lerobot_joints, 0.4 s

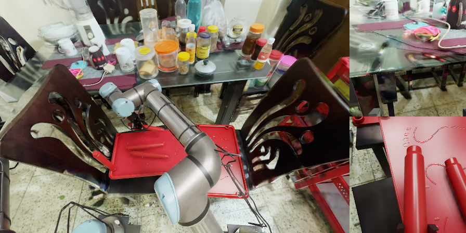R joints 131 -41 39 -73 -105 -40, 516 212 190, -1 -35 -94, -99 12 -3, 27. L joints 139 -100 113 -150 -130 -148, 374 703 436, 85 1 -52, 0 -100 -2, 87. Camera 61 -20 909, 60 6 -80, 6 -100 -3
{"right_j1.pos": 131.2, "right_j2.pos": -41.2, "right_j3.pos": 38.7, "right_j4.pos": -73.3, "right_j5.pos": -104.6, "right_j6.pos": -39.8, "right_grip.pos": 31, "left_j1.pos": 139.4, "left_j2.pos": -99.9, "left_j3.pos": 112.5, "left_j4.pos": -150.1, "left_j5.pos": -130.3, "left_j6.pos": -148.1, "left_grip.pos": 100}

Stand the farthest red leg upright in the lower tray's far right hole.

{"right_j1.pos": 120.9, "right_j2.pos": -69.8, "right_j3.pos": 82.3, "right_j4.pos": -115.1, "right_j5.pos": -92.1, "right_j6.pos": -38.0, "right_grip.pos": 0, "left_j1.pos": 139.4, "left_j2.pos": -99.9, "left_j3.pos": 112.5, "left_j4.pos": -150.1, "left_j5.pos": -130.3, "left_j6.pos": -148.1, "left_grip.pos": 100}
